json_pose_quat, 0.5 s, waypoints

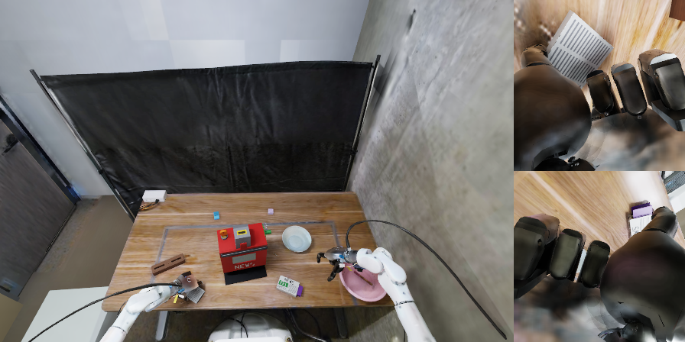R 384 -367 199, -26 30 -92, -96 -18 21, 85, tips -8 -110 247, -8 -211 247, 13 -140 144, 30 -147 140, 45 -146 122. L 389 290 16, 11 14 -98, 82 -57 1, 65, tips -48 121 241, -49 200 242, -17 145 148, 0 151 137, 18 158 128. Camera -85 -9 1340, 71 -4 -71, -5 -100 1
{"right": {"position": [0.384, -0.367, 0.199], "rotation": [0.030, -0.744, 0.638, 0.199], "gripper": 0.085, "thumb": [-0.008, -0.110, 0.247], "index": [-0.008, -0.211, 0.247], "middle": [0.013, -0.140, 0.144], "ring": [0.030, -0.147, 0.140], "little": [0.045, -0.146, 0.122]}, "left": {"position": [0.389, 0.290, 0.016], "rotation": [0.039, -0.881, -0.464, -0.080], "gripper": 0.065, "thumb": [-0.048, 0.121, 0.241], "index": [-0.049, 0.200, 0.242], "middle": [-0.017, 0.145, 0.148], "ring": [0.000, 0.151, 0.137], "little": [0.018, 0.158, 0.128]}}

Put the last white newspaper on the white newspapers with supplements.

{"right": {"rotation": [0.031, -0.743, 0.638, 0.199], "gripper": 0.087}, "left": {"position": [0.389, 0.287, 0.057], "rotation": [0.039, -0.881, -0.465, -0.080], "gripper": 0.022}}
